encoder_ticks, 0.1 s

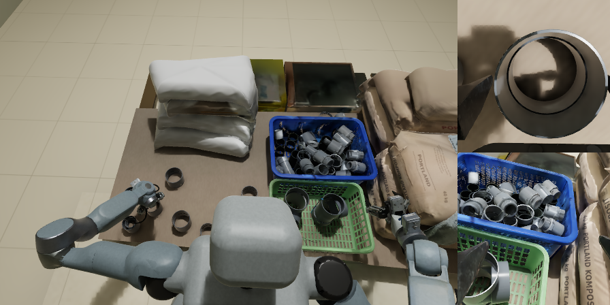R joints -146 52 108 126 55 -18 -24, 326 -521 382, 87 0 -50, 15 -95 26, 101. L joints 15 -11 54 -102 -143 6 -53, 365 446 44, 15 14 -98, 71 -71 1, 100. Camera -91 39 1337, 52 2 -85, 4 -100 0
392,2634,3280,3478,2676,1839,1772,101,2224,1918,2661,890,426,2116,1444,100

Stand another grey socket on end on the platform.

392,2634,3280,3478,2676,1839,1772,101,2218,1931,2658,873,423,2118,1433,101
